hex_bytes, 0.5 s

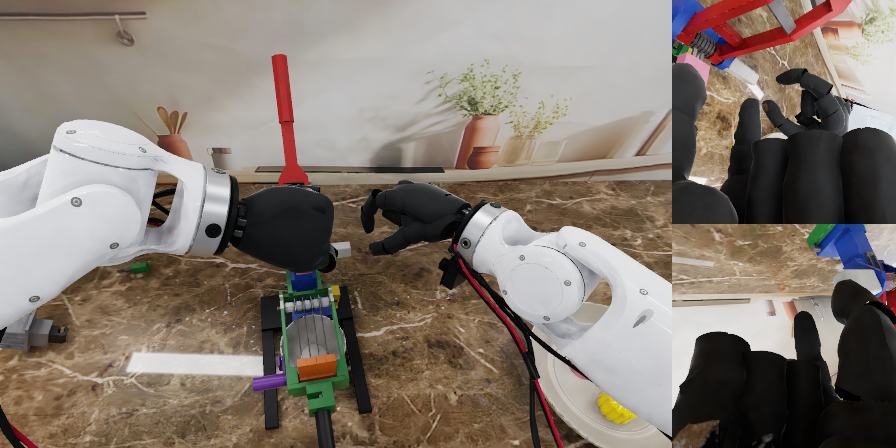R 51 420 370, -87 48 -11, 13 2 -99, 22, tips 7 -132 198, 16 -158 187, -25 -133 94, -8 -135 88, 8 -125 80. L -44 372 319, -3 92 40, 99 -4 17, 32, tips -12 128 201, -1 166 192, -23 131 94, -13 128 84, 4 124 76. Camera 625, 0 73 69, 100 0 0

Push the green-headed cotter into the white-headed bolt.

7FD7FF7FD800802804BF98008008008008008008008008008008008008008008009766C86A58947E366BA3A800800800800800800800800800800800800800800800
